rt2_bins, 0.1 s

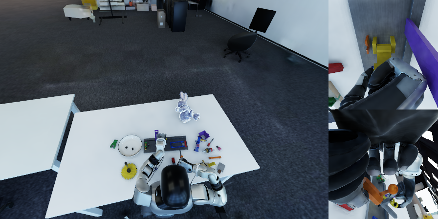R 206 -92 110, 71 5 -70, 5 -100 -3, 15, tips 8 -82 133, 7 -110 131, 13 -77 86, 27 -80 86, 39 -82 70. L 379 11 68, 2 -32 -95, 100 4 1, 35, tips 7 70 135, 3 118 134, 10 78 85, 25 81 82, 38 84 71. Camera -129 50 1011, 66 -4 -75, -4 -100 2

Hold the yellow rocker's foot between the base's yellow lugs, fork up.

0 128 128 128 128 128 128 255 128 128 128 128 128 128 128 128 128 128 128 128 128 128 128 128 128 126 128 128 128 255 128 128 128 128 128 128 128 128 128 128 128 128 128 128 128
